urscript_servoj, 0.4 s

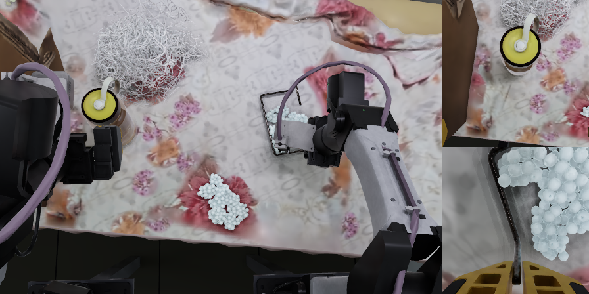R joints -5 99 65 -54 -1 -86, 305 -253 57, 3 2 -100, 99 -15 3, 5. L joints -16 77 99 -85 -6 -14, 271 173 321, 48 -1 -88, 1 -100 2, 94. Camera 155 3 851, 19 -7 -98, -2 -100 7
servoj([-0.0922, 1.7276, 1.1299, -0.9444, -0.0218, -1.5061]) # right
rq_move(242) # right
servoj([-0.2760, 1.3438, 1.7351, -1.4760, -0.1121, -0.2519]) # left
rq_move(0) # left

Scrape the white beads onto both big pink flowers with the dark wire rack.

servoj([-0.2167, 1.8789, 1.2912, -0.9812, -0.0418, -1.7199]) # right
rq_move(255) # right
